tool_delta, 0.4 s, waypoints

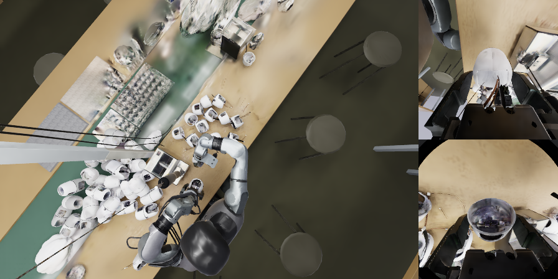R -47 914 -32, -7 96 -28, -49 -28 -82, 69. L -65 830 -165, 13 97 19, -91 4 41, 67. Camera 997, 0 100 8, 100 0 0

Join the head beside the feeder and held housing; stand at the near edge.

R519523508450532576459 L500500500500500500459
